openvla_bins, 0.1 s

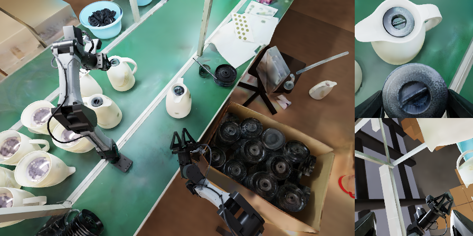R 14 67 800, -17 -97 20, -56 26 79, 68. L -356 -255 856, 19 -7 98, 98 -1 -19, 58. Camera 959, 0 -43 -90

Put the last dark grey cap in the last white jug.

128 128 128 128 128 128 179 107 131 128 122 117 115 48
